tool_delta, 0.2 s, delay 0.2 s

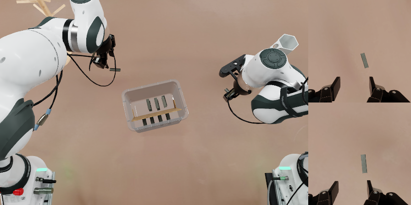R 316 956 399, -1 99 11, 84 -5 54, 55. L -202 910 538, 4 100 -1, 36 -1 93, 56. Camera 1037, -1 93 36, 100 1 0

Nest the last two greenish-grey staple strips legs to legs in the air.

R498523524505493493501 L523516555501505476499
